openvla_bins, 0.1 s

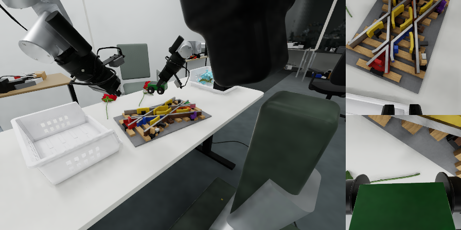R -78 -196 978, -58 64 50, -23 46 -86, 72. L -210 -81 580, 33 44 84, 85 26 -47, 16. Camera 447, 0 -88 -48

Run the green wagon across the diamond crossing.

127 129 124 128 125 126 168 128 128 128 128 128 128 44
